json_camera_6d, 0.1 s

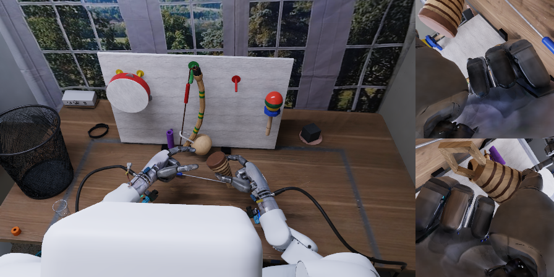R 47 102 1047, -89 -7 45, -38 65 -66, 54, tips -51 -138 228, -49 -207 229, -17 -149 123, 4 -150 118, 19 -160 112. L -45 77 1029, 98 13 18, -11 -41 90, 86, tips -81 110 224, -84 215 223, -34 144 125, -13 145 122, 3 153 114. Camera 954, 0 -71 -71
{"right": {"position": [0.047, 0.102, 1.047], "rotation": [0.245, 0.760, 0.602, -0.383, 0.646, -0.660], "gripper": 0.054, "thumb": [-0.051, -0.138, 0.228], "index": [-0.049, -0.207, 0.229], "middle": [-0.017, -0.149, 0.123], "ring": [0.004, -0.150, 0.118], "little": [0.019, -0.160, 0.112]}, "left": {"position": [-0.045, 0.077, 1.029], "rotation": [-0.188, 0.901, 0.390, -0.109, -0.414, 0.904], "gripper": 0.086, "thumb": [-0.081, 0.110, 0.224], "index": [-0.084, 0.215, 0.223], "middle": [-0.034, 0.144, 0.125], "ring": [-0.013, 0.145, 0.122], "little": [0.003, 0.153, 0.114]}}

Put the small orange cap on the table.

{"right": {"position": [0.050, 0.095, 1.034], "rotation": [0.461, 0.595, 0.658, -0.303, 0.803, -0.514], "gripper": 0.011, "thumb": [-0.051, -0.137, 0.228], "index": [-0.048, -0.206, 0.229], "middle": [-0.017, -0.149, 0.123], "ring": [0.004, -0.150, 0.118], "little": [0.019, -0.160, 0.112]}, "left": {"position": [-0.104, 0.093, 1.002], "rotation": [-0.283, 0.891, 0.354, -0.211, -0.418, 0.884], "gripper": 0.047, "thumb": [-0.076, 0.124, 0.226], "index": [-0.078, 0.201, 0.225], "middle": [-0.034, 0.144, 0.125], "ring": [-0.013, 0.145, 0.122], "little": [0.003, 0.153, 0.113]}}
